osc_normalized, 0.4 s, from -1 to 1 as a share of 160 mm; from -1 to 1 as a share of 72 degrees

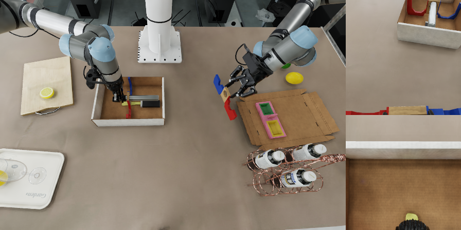R 405 -195 69, 0 0 -100, -100 2 0, 35. L 451 301 177, 11 -56 -82, -98 -20 1, 54. Camera 855 -9 799, -43 7 -90, 6 100 5

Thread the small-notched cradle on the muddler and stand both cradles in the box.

[-0.001, -0.003, 0.043, 0.000, 0.000, 0.000, 1.00, -0.086, -0.652, 0.011, 0.001, 0.001, -0.059, 0.69]
